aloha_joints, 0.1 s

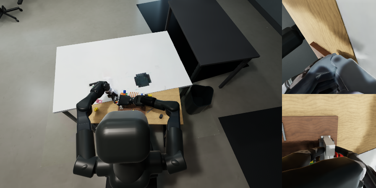R joints -70 -20 82 16 -29 -11 3, 439 93 60, -1 23 -97, 7 97 23, 16, tips -22 109 163, -23 146 180, -27 98 112, -46 102 113, -63 103 107. L joints -77 28 -85 52 -17 8 -55, 488 143 28, -74 -44 -51, 65 -30 -70, 20, tips 47 112 157, 49 157 162, 42 111 103, 62 113 95, 77 117 89. Camera -27 -37 1125, 47 -3 -88, -4 -100 2
[-1.339, 0.482, -1.484, 0.903, -0.305, 0.135, -0.963, 0.28, 0.047, 0.112, 0.157, 0.049, 0.157, 0.162, 0.042, 0.111, 0.103, 0.062, 0.113, 0.095, 0.077, 0.117, 0.089, -1.230, -0.356, 1.437, 0.286, -0.505, -0.199, 0.053, 0.22, -0.022, 0.109, 0.163, -0.023, 0.146, 0.180, -0.027, 0.098, 0.112, -0.046, 0.102, 0.113, -0.063, 0.103, 0.107]

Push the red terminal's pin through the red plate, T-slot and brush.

[-1.336, 0.474, -1.480, 0.903, -0.309, 0.120, -0.959, 0.00, 0.047, 0.111, 0.158, 0.049, 0.157, 0.162, 0.042, 0.111, 0.102, 0.062, 0.113, 0.095, 0.077, 0.117, 0.089, -1.231, -0.357, 1.438, 0.283, -0.510, -0.190, 0.055, 0.00, -0.022, 0.108, 0.163, -0.023, 0.146, 0.180, -0.027, 0.098, 0.112, -0.046, 0.102, 0.113, -0.063, 0.103, 0.107]
